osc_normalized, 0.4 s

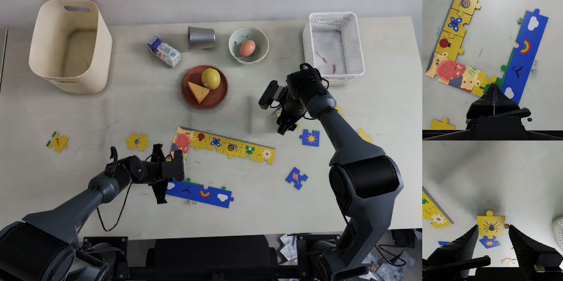R 394 -241 38, -9 -15 -98, 85 -53 0, 61. L 228 119 15, 5 -35 -94, -100 -9 -1, 0. Camera 156 7 834, 21 -1 -98, -1 -100 0

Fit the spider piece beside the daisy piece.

[-0.044, 0.025, 0.024, 0.001, -0.009, 0.221, -0.19, 0.000, 0.000, 0.000, 0.000, 0.000, 0.000, 1.00]
